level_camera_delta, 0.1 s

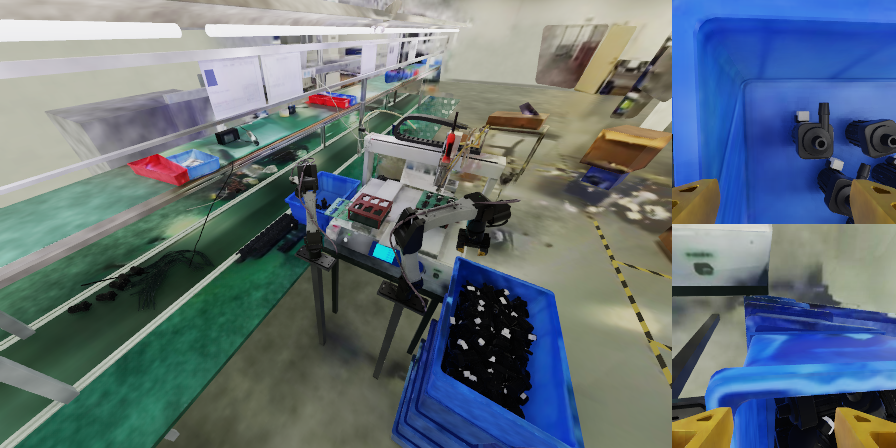R 524 658 618, 26 96 6, 85 -20 -48, 45. L -222 818 1282, -30 90 32, 49 -14 86, 58. Camera 1052, 0 64 77, 100 0 0

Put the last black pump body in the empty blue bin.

R484501540509505502499 L490496481504504499501
